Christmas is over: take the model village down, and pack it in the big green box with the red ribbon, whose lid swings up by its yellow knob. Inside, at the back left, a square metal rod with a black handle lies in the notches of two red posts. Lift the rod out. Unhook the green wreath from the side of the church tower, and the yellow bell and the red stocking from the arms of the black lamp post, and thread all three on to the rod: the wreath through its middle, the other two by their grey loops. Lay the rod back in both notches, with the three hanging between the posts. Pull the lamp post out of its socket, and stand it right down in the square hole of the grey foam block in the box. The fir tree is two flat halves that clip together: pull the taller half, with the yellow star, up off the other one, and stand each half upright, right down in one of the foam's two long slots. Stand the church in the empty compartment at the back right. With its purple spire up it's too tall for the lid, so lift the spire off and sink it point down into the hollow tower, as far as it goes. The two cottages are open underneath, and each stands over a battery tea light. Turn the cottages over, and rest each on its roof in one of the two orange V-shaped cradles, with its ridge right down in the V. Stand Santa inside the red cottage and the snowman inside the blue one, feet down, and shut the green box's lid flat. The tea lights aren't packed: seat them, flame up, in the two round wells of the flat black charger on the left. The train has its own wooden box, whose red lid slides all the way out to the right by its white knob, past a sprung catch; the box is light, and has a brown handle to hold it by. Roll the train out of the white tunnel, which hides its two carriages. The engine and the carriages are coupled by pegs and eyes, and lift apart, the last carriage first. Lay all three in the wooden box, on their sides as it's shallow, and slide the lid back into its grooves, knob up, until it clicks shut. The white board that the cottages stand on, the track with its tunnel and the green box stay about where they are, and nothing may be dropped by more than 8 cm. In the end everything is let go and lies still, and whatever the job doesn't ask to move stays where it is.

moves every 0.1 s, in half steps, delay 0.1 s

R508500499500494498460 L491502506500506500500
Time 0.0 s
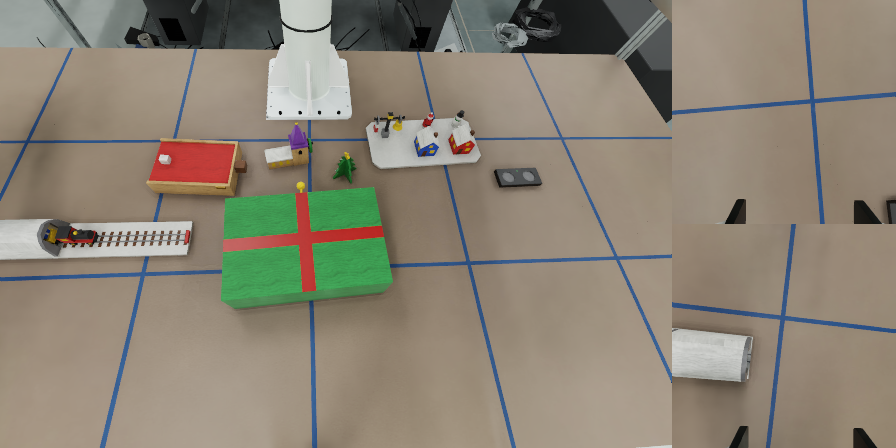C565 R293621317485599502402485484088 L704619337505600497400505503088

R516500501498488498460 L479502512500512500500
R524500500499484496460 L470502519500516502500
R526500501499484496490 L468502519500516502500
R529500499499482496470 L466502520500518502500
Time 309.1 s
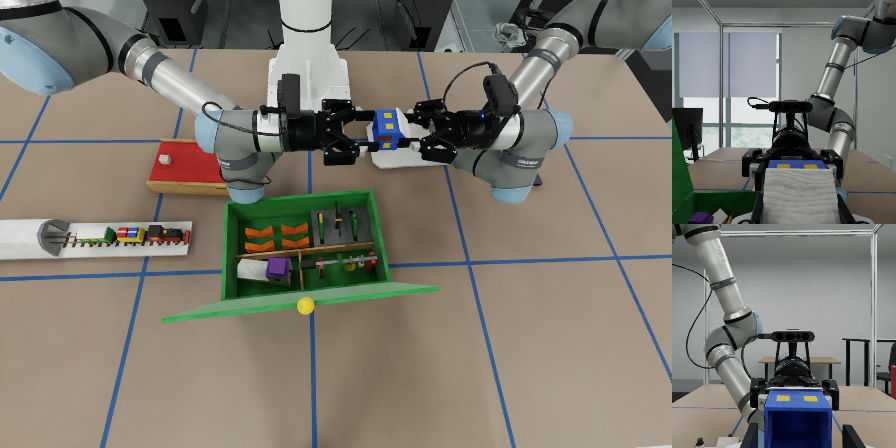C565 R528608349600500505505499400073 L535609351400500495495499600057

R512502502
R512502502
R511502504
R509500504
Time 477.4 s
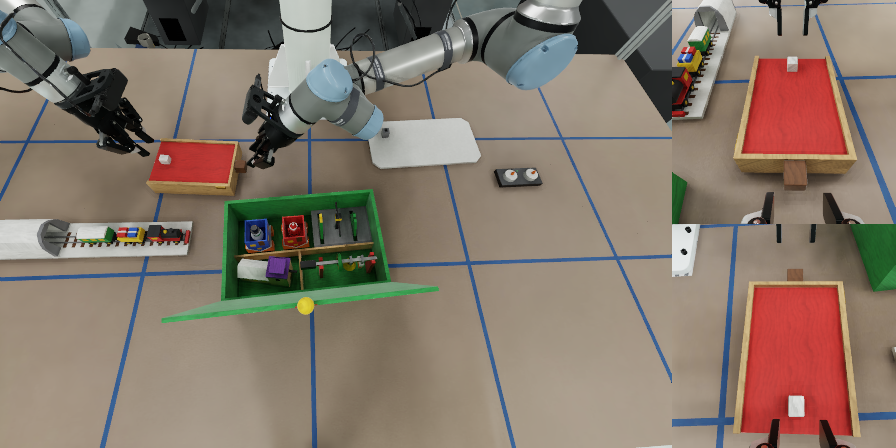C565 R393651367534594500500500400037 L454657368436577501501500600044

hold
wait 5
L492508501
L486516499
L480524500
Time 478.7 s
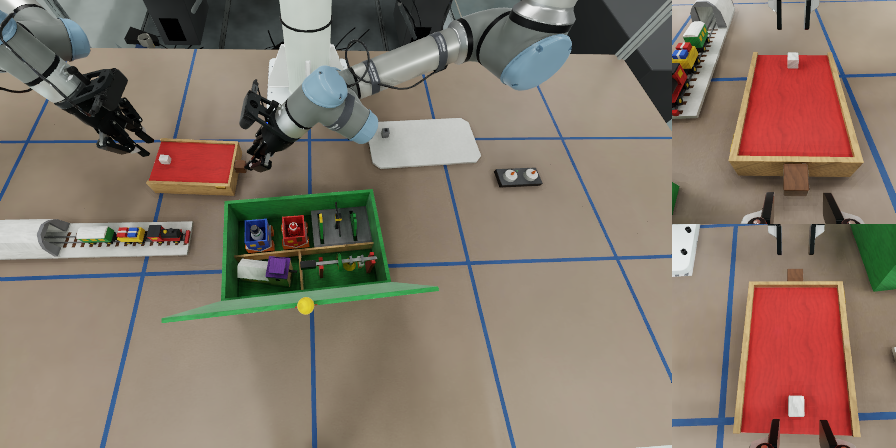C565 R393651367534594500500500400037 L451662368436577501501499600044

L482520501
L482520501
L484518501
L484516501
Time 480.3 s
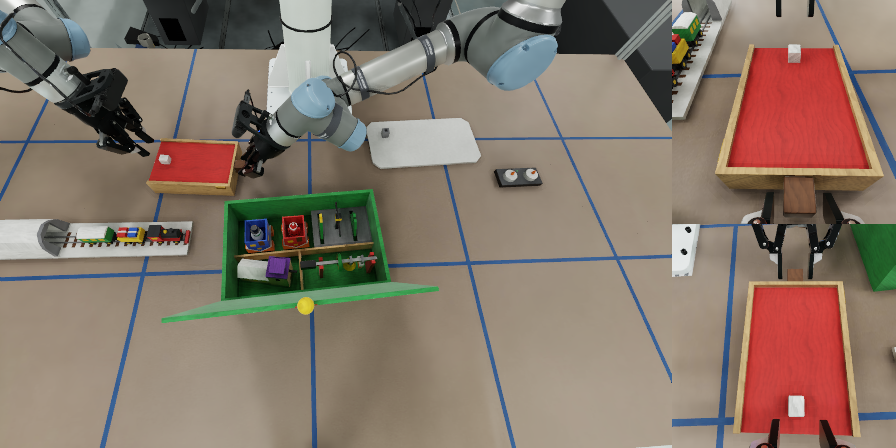C565 R393651367534594500500500400037 L446668368436577501501499600044

L494506501
L494506501
L494504501
L492504501
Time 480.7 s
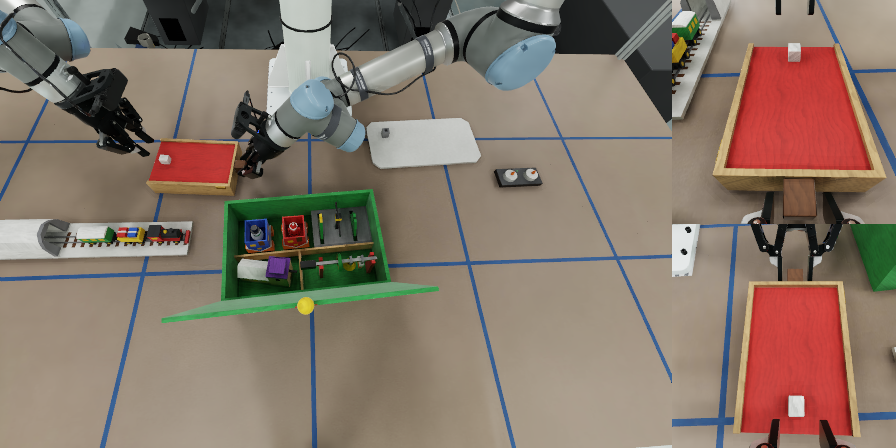C565 R393651367534594500500500400037 L445669368436577501501499600044

L494504499
L494504499
L496502499
L498500500500502502460
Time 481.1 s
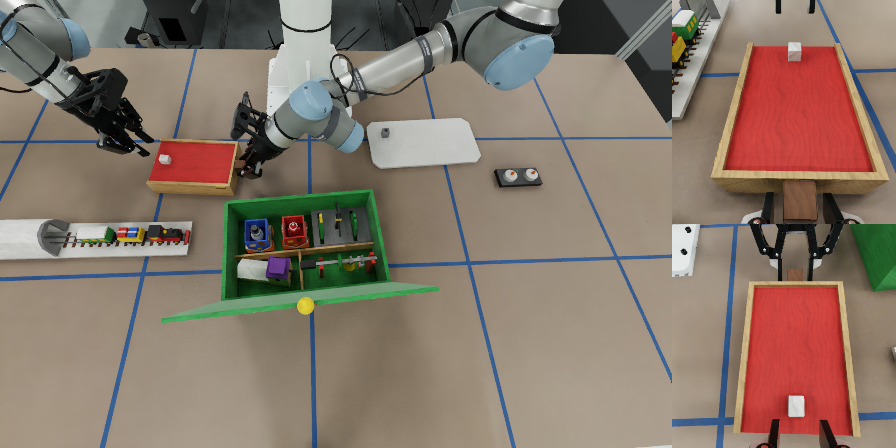C565 R393651367534594500500500400037 L445669368436577501501499600044

L498500500500502502460
L498500500500502502460
L498498500
L500498500500500500464
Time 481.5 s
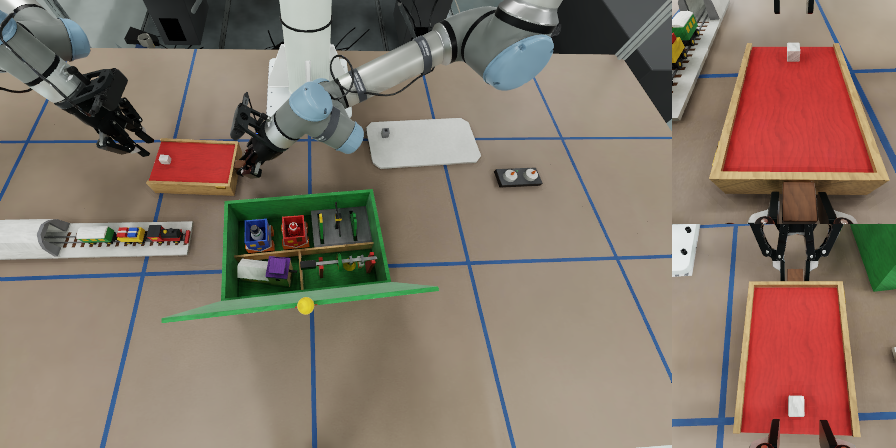C565 R393651367534594500500500400037 L444670369436576501502499600027

L500498498500500500473
L500498498500500500473
L500498498500500500473
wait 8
R504510501
R508518501
R512526502
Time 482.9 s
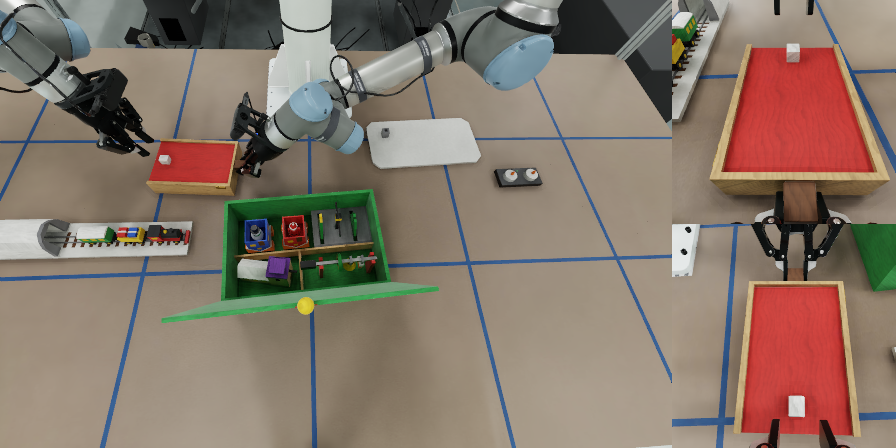C565 R393652367534594500500500400037 L444669368436576501502499600027

R514528501
R512524500
R510524500
R510524500
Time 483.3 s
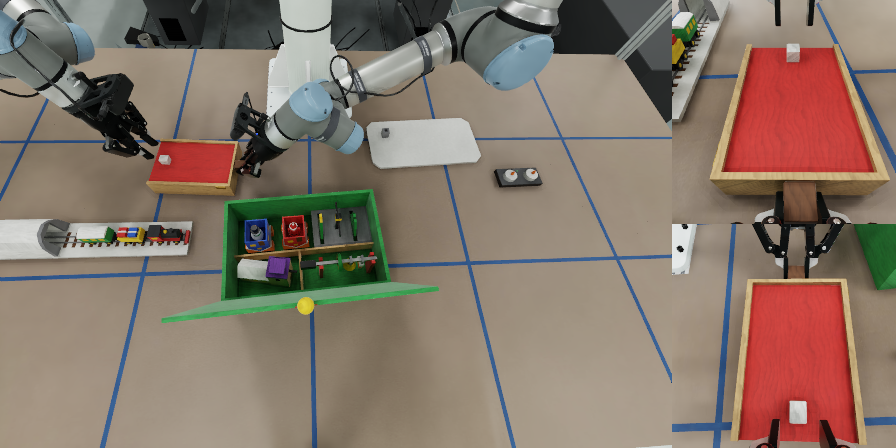C565 R394655367534594500500500400037 L444669368436576501502499600027

R510522500
R510522500
R508520501
R508518501
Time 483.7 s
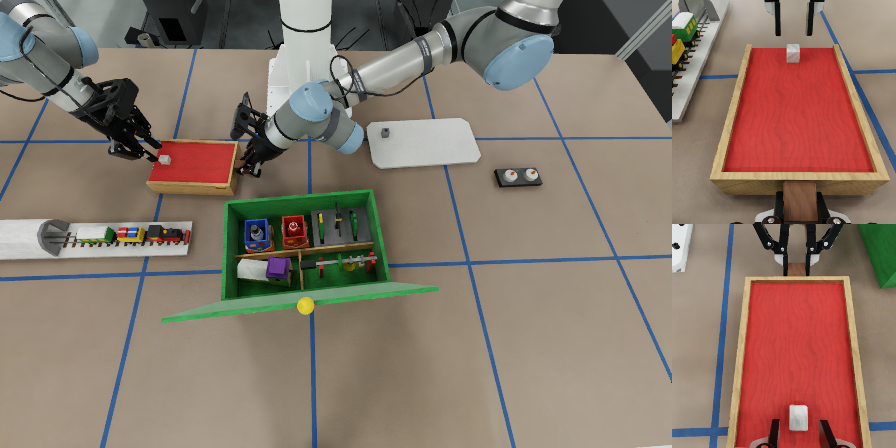C565 R395657367534594500500500400037 L444669368435576501502500600027

R506516501
R506516501
R506514501
R506514499
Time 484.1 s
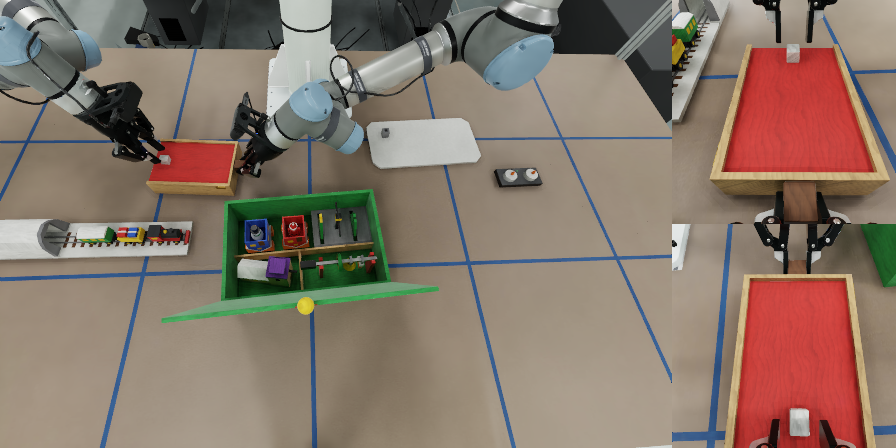C565 R396659367534594500500500400037 L444669368435576501502500600027

R506512499
R504510499
R504510501
R504510501
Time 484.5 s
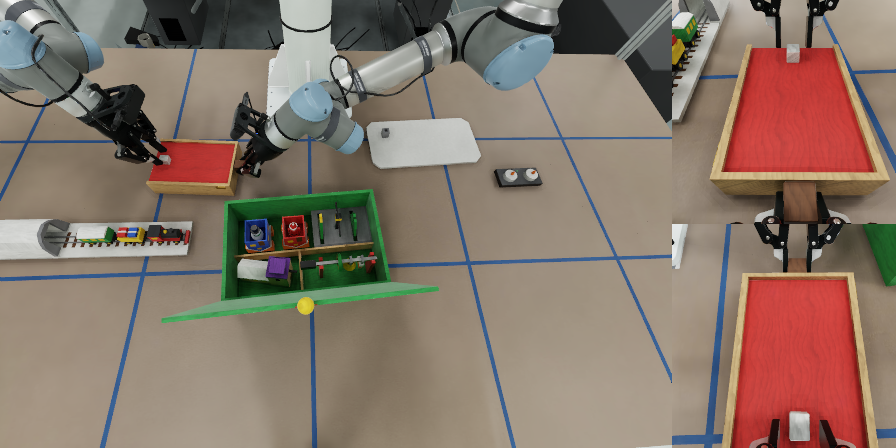C565 R396661367534594500500500400037 L444669368435576501502500600027

R504510501
R504510501
R504508501
R504508501
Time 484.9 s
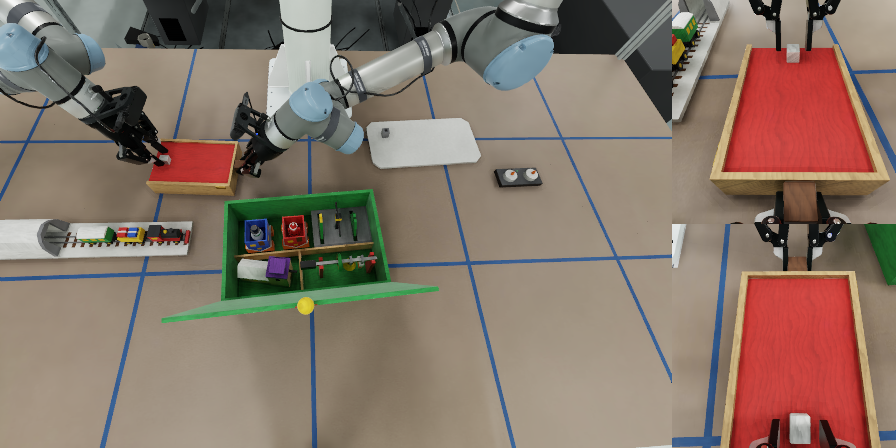C565 R397662367534594500500500400037 L444669368435576501502499600027

R504508501
R504508501
R504508501
R504508501
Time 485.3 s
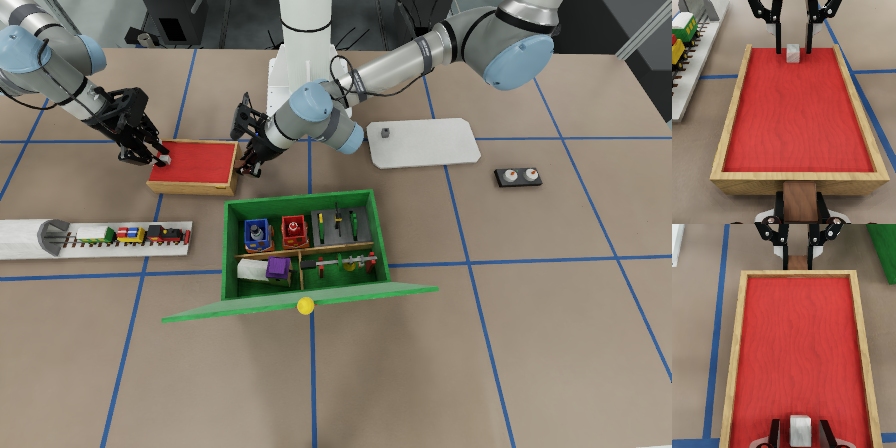C565 R397662367534594500500500400037 L444669368435576501502499600027

R502506500
R502504500
R502504500500502498462
R502502500500502498462
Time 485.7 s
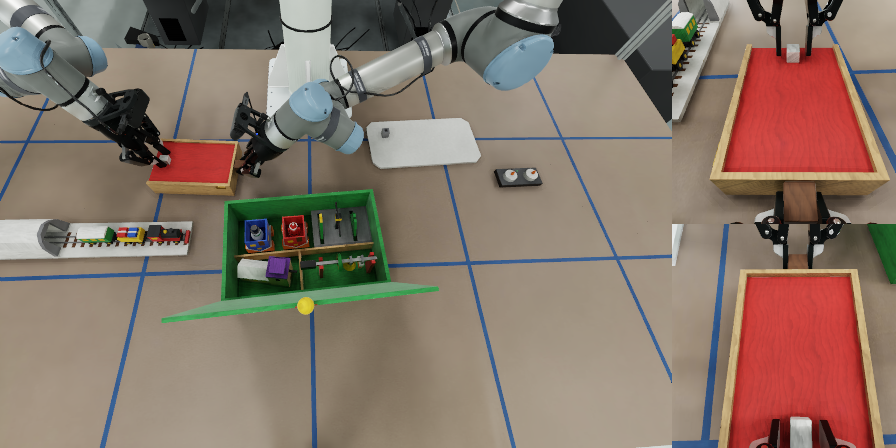C565 R397663367534594500500500400037 L444669368435576501502499600027

R502502500500502500462
hold
R500500500500500500476
R500500500500500500481
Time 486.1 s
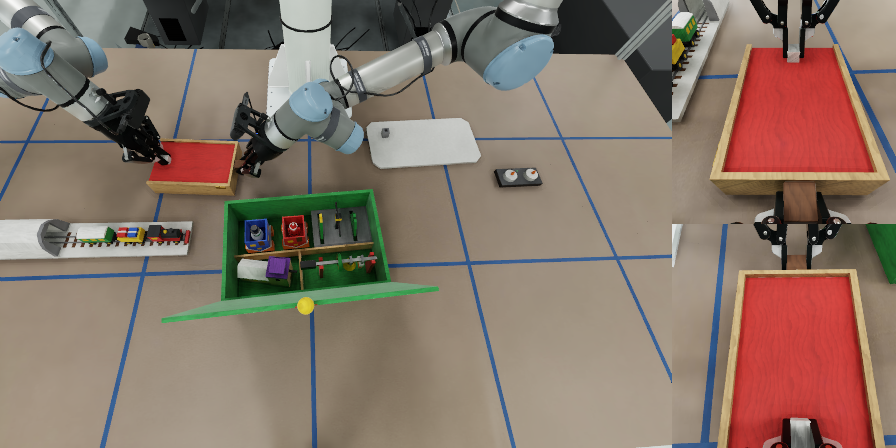C565 R398663367534594499499500400019 L444669368436576501502499600027

R500500500500500500481
R500500500500500500481
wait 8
R486500499
R476500500
R467500500
R455500500
R451500499
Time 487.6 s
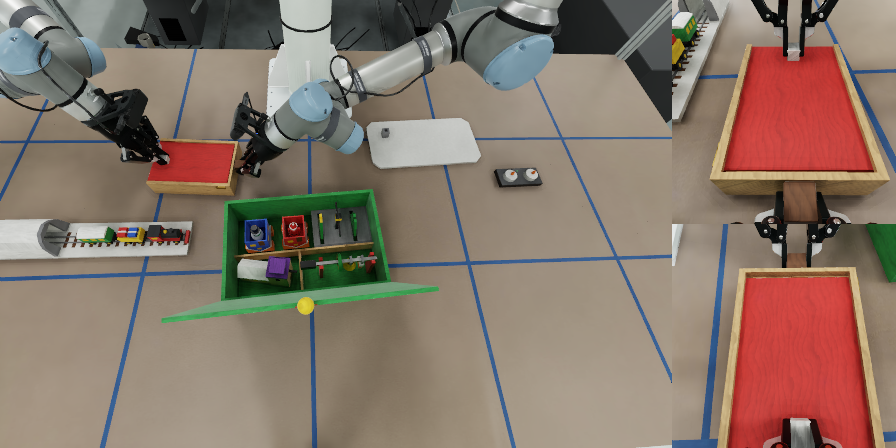C565 R396663367535594499499500400019 L444669368436576502502499600027

R447500498
R455500500
R453500500
R453500500
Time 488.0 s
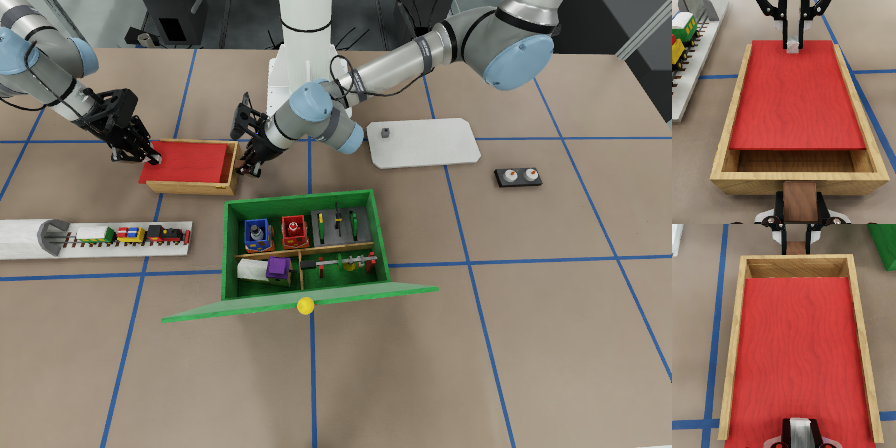C565 R390663367535594499499500400019 L444669368435576502502499600027

R451500499
R447500500
R447498500
R447498500
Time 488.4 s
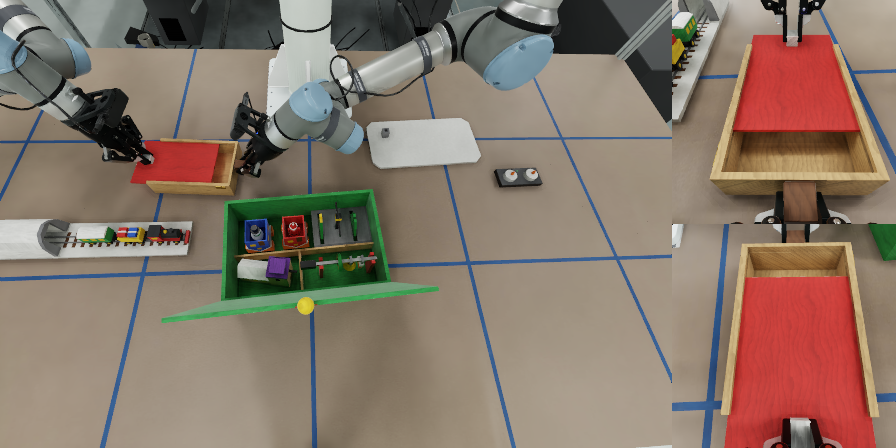C565 R385663367535594499499500400019 L444669368435576502502499600027

R447498500
R447498500
R447498500
R447498500
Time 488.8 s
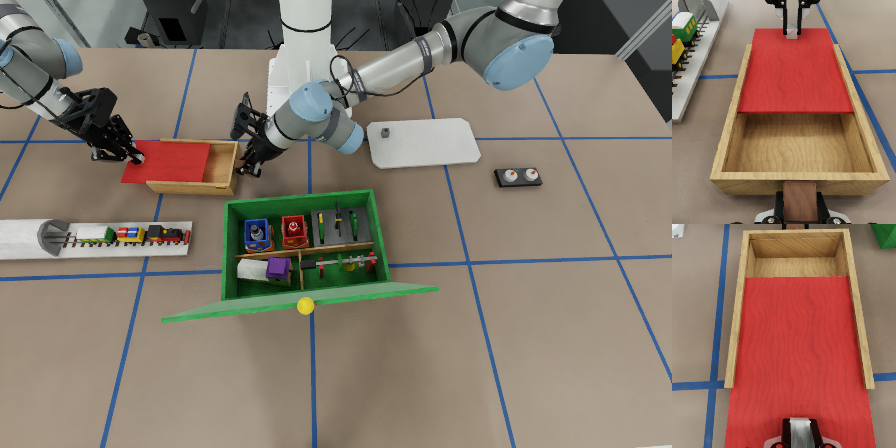C565 R379663367534594499499500400019 L444669368435576501502499600027

R447500500
R447500500
R447500500
R447498500
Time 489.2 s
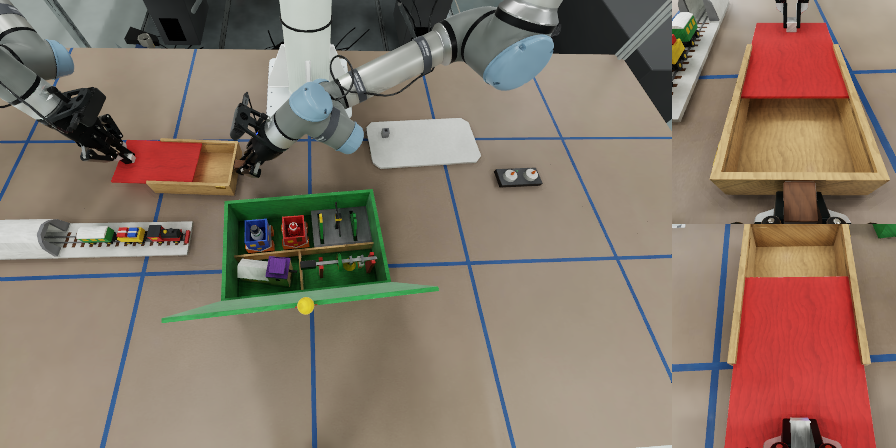C565 R373663367534594499499500400019 L444669368435576501502499600027

R447498500
R447498500
R447498500
R447498500
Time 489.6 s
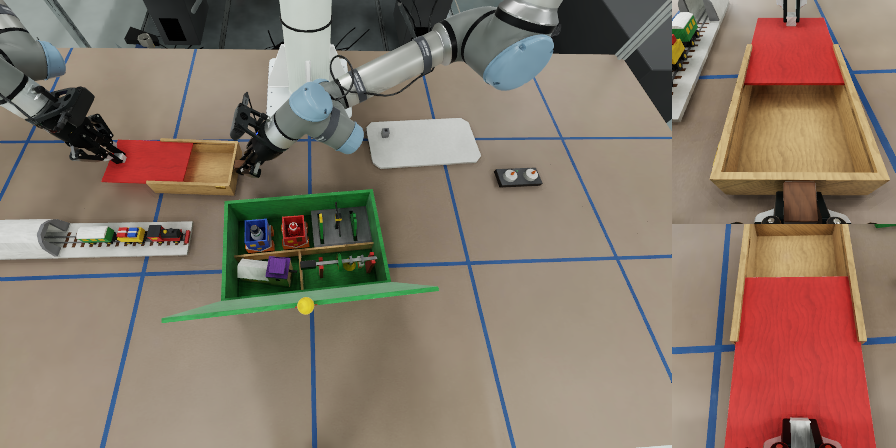C565 R367663367534594499499500400019 L444669368435576501502499600027

R447498500
R447498500
R447498500
R447498500
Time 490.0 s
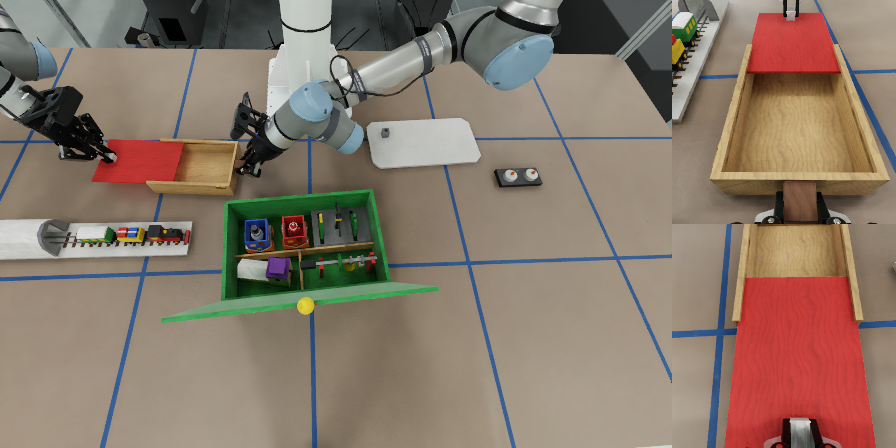C565 R361663367534594499499500400019 L444669368436576501502499600027

R447498500
R447500500
R447500500
R447498502
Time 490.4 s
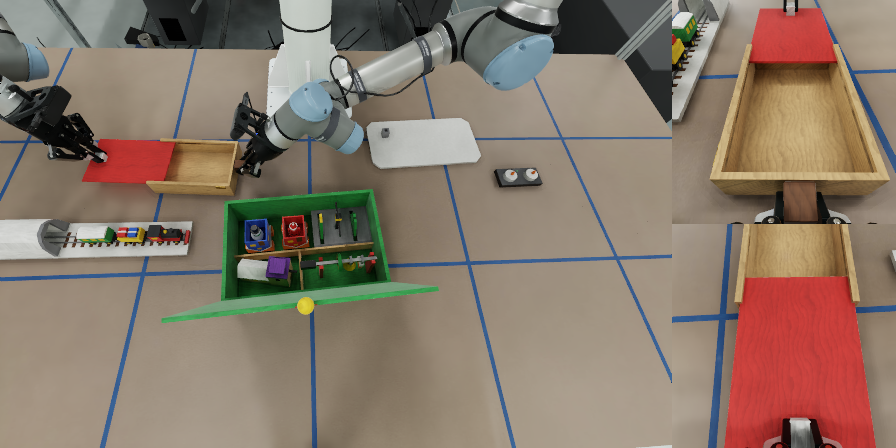C565 R355663367534594499499500400019 L444669368436576501502499600027

R447498502
R447498502
R447498500
R451498501
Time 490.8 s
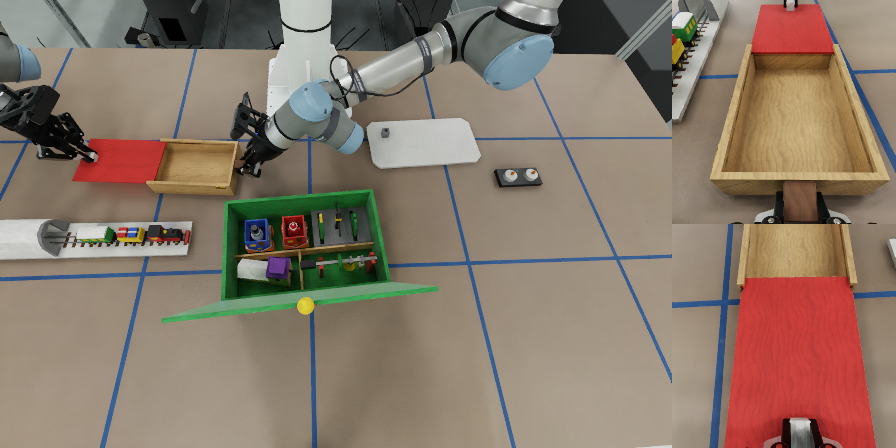C565 R349663368534594499499500400019 L444669368436576501502499600027

R453502502
R457504500
R463504501
R473510501
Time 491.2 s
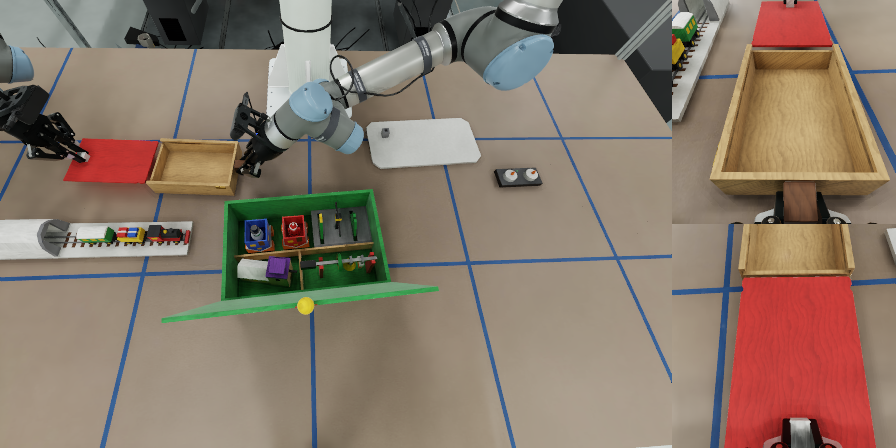C565 R344664367534594499499500400019 L444669368436576501502499600027

R482514501
R489518502
R494520501
R498520500
